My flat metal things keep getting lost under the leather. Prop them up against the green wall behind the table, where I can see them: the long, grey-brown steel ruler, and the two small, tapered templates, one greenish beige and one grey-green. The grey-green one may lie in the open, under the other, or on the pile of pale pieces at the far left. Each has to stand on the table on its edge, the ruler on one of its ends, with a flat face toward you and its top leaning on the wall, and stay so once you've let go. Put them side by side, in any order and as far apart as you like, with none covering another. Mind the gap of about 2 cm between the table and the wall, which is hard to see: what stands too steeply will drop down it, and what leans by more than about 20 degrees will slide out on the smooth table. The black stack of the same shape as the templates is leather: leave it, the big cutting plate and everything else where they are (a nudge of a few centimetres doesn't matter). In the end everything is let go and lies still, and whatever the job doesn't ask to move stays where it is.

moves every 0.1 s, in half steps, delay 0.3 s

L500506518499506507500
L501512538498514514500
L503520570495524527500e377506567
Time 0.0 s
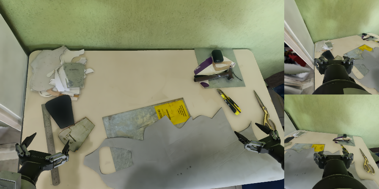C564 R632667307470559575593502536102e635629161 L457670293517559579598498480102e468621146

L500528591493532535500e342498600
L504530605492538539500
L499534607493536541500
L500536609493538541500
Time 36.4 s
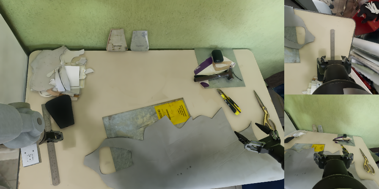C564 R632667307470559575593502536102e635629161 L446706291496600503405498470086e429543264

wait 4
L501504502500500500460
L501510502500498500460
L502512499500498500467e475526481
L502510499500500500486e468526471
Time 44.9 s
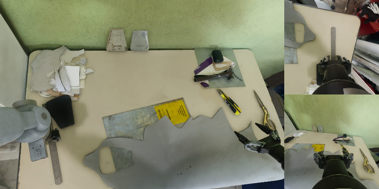C564 R632667307470559575593502536102e635629161 L448713293497600500405497468040e419558255

L502502499
L502498499
hold
hold
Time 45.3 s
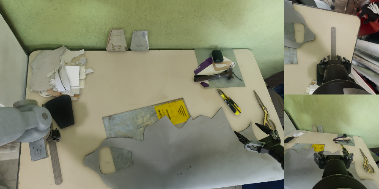C564 R632667307470559575593502536102e635629161 L448713293497600500405497468040e419558256

L502502499
L502504499
L502504499
L500504500
L500502500
L502502499502500499478
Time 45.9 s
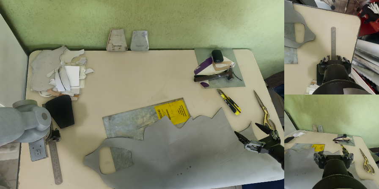C564 R632667307470559575593502536102e635629161 L448713293497600500405497468040e419558255

L502502499502500499478
L501498497500500500484
L500498500500500500492
L502498499500500500492
L500498500500500500492
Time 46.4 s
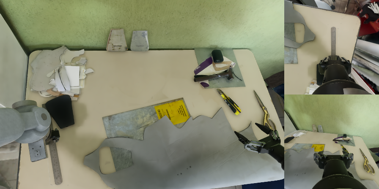C564 R632667307470559575593502536102e635629161 L448713293497600501405497468026e418558255

hold
L500504500
L500508500
L500508500
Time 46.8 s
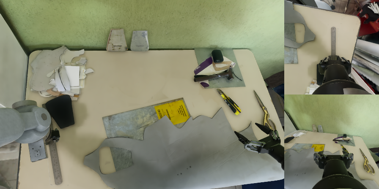C564 R632667307470559575593502536102e635629161 L448712293497600501405497468026e418558255

L500500500
hold
hold
hold
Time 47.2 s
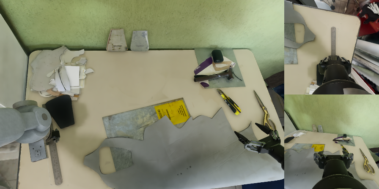C564 R632667307470559575593502536102e635629161 L448713293497600500405497468026e418558255

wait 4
L497498486
L494498470
L493498459
L492496461
L496496478e484512463
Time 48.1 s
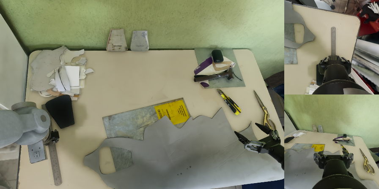C564 R632667307470559575593502536102e635629161 L448713291497600501405497468026e418558253

L501484488e483510457
L502470495
L503464496
L502464495
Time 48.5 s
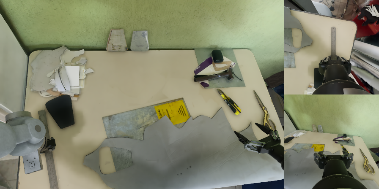C564 R632667307470559575593502536102e635629161 L446712285497600500405497468026e415558246

L503478496e491504469
L501492497e491514478
hold
hold
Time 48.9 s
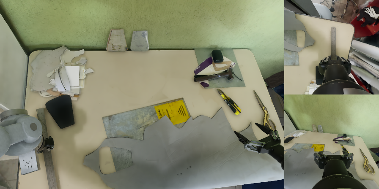C564 R632667307470559575593502536102e635629161 L446705285497600501405497468026e413556240

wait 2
L511494514501494497490
L523488529503486492490
L540478554508474485490
L550472571511462481490e489532477
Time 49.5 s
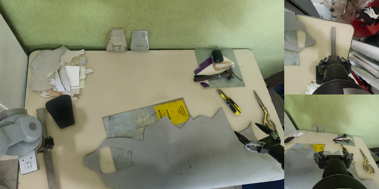C564 R632667307470559575593502536102e635629161 L447705285498600501406498467026e412558237

L556468584514458480490e489534483
L557466585514456478490
L552466584514456478490
L547468582512456479490
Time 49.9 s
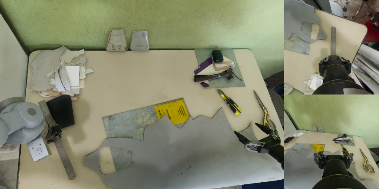C564 R632667307470559575593502536102e635629161 L456700296508599507416511448026e411561235

L543470575510456480490
L538470573511456481490e500516509
L534472570510456480490e499520507
L536472569509454478490
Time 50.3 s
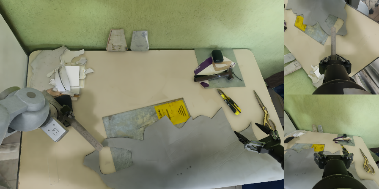C564 R632667307470559575593502536102e635629161 L467693313520596520441529425026e411564236

L530472570510454480490
L526472567510456480490
L524474562510456480490
L521474561511456481490
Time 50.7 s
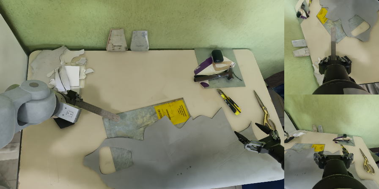C564 R632667307470559575593502536102e635629161 L475686328526590535475541412026e411566239

L521474561510456480490e503522519
L523474560510458480490e504524522
L517472558512458479490
L514468560514458478490
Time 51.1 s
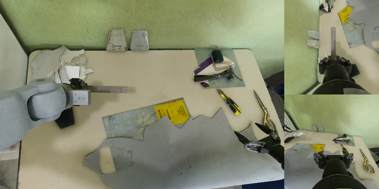C564 R632667307470559575593502536102e635629161 L479680342524583550513549414026e412568243

L510468557515460475490
L508466556516460474490
L503468556517460476490
L506466557517462476490
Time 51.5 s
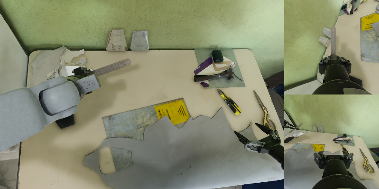C564 R632667307470559575593502536102e635629161 L481674354519574565547551428026e413573248

L505466556519462475490
L501468557521462474490
L500478555522466472490
L496482555524468471490
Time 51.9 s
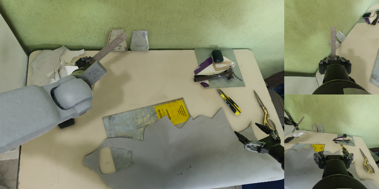C564 R632667307470559575593502536102e635629161 L482666366511562578575547453026e415578254

L491490554525470470490
L493492555527472469490
L491500554528474466490e523562524
L492500553530478465490e524568522
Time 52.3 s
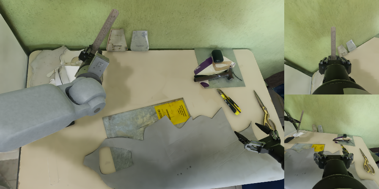C564 R632667307470559575593502536102e635629161 L482661378501545589592534481026e419584261

L485512556528482471490
L488516562525486474490
L485526561516490483490
L484534559508494494490
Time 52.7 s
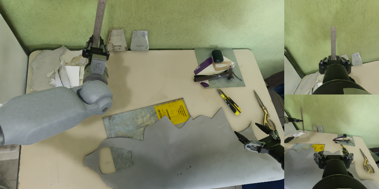C564 R632667307470559575593502536102e635629161 L482660389495526597599511502026e424595267

L485526543e521534512
L488516526502498499490e512526501
L493508512
L498504505
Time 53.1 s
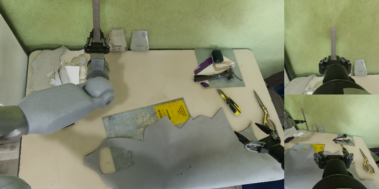C564 R632667307470559575593502536102e635629161 L481665400492516598600500508026e431603273

hold
hold
hold
hold
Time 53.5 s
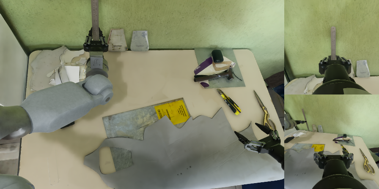C564 R632667307470559575593502536102e635629161 L479666403492515598600499509026e432606273

hold
L501504502
L500508504
L499506503
L497506504
L496508506502498499490
L497508504
L498506501
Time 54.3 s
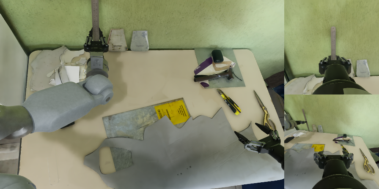C564 R632667307470559575593502536102e635629161 L480667403492515598600499509026e433607273

L497504499
L498504501
L498506501e498512492
L500506500e498512492
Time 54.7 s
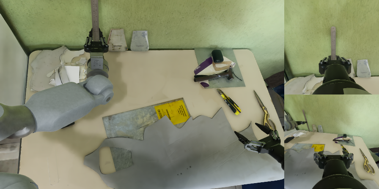C564 R632667307470559575593502536102e635629161 L479668404491515599600498509026e434608274

L499508498
L498504501
L500504500
L500504500
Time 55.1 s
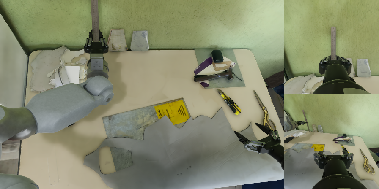C564 R632667307470559575593502536102e635629161 L479670404491515599600498509026e434610273

L500504500
L500506500
L500508500
L500500500
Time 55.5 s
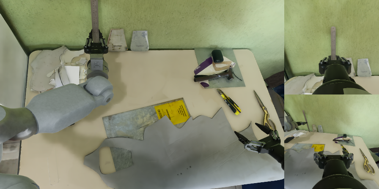C564 R632667307470559575593502536102e635629161 L479670404491515599600498510026e434610273

L500500500
hold
hold
hold
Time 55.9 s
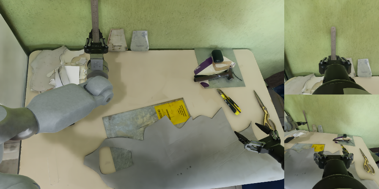C564 R632667307470559575593502536102e635629161 L479670404491514599600498509026e434611273

L498502501500500500518
L500500500500500500518
L499500498500500500514
hold
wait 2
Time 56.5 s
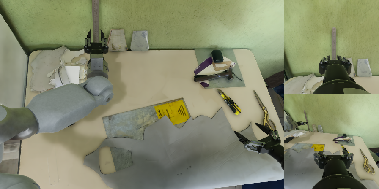C564 R632667307470559575593502536102e635629161 L479671404491514599600498509041e434610273

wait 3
L502496481
L502490463
L504482431497500499500
L504472407495502498500
L496462397486504498500e435470421
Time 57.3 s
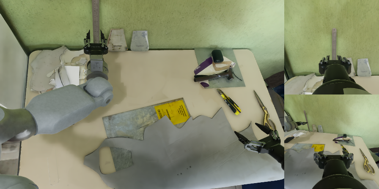C564 R632667307470559575593502536102e635629161 L479670402491514599600499510043e432610271

L485450396480504496500e431460405
L483444406481504494500
L488450412482504495500
L494456434488504497500
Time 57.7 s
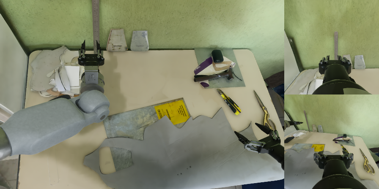C564 R632667307470559575593502536102e635629161 L475664383490522597599500510043e422604260

L496466446489504496500
L499478465492504497500
L500482482
L505492493
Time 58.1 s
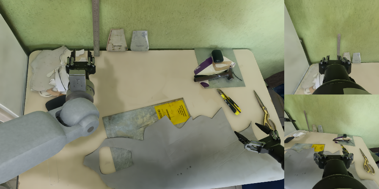C564 R632667307470559575593502536102e635629161 L470656367492534594600498509043e413595244

L504496498
hold
hold
hold
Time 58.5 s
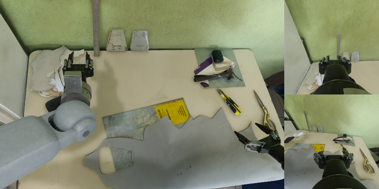C564 R632667307470559575593502536102e635629161 L470654363493536593600498508043e411592239

hold
hold
hold
hold
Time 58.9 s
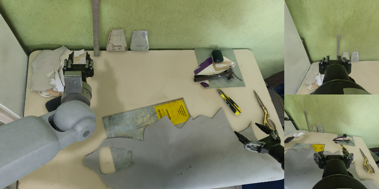C564 R632667307470559575593502536102e635629161 L470654363493536593600498508043e411591239

hold
hold
hold
hold
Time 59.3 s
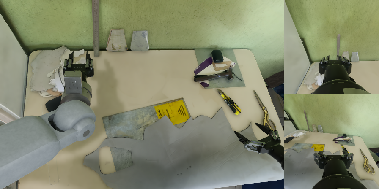C564 R632667307470559575593502536102e635629161 L470654363493536593600498508043e411591239

hold
hold
hold
hold
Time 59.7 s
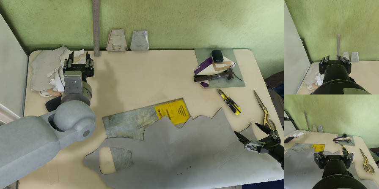C564 R632667307470559575593502536102e635629161 L470654363493536593600498508043e411591239

done
